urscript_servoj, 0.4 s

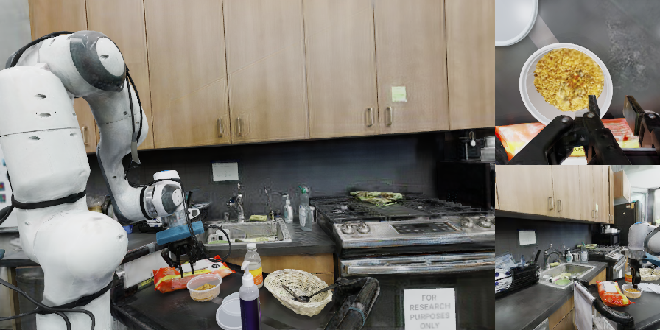R joints 1 -10 22 -161 -9 157 -20, 366 139 89, 10 -8 -99, -77 63 -13, 32. Camera -174 -537 459, 81 59 -3, 59 -81 -7
servoj([0.0255, -0.1668, 0.3798, -2.8052, -0.1622, 2.7388, -0.3458])
rq_move(162)

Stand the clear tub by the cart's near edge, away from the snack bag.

servoj([0.0132, -0.1269, 0.4115, -2.8008, -0.2303, 2.7712, -0.2547])
rq_move(161)
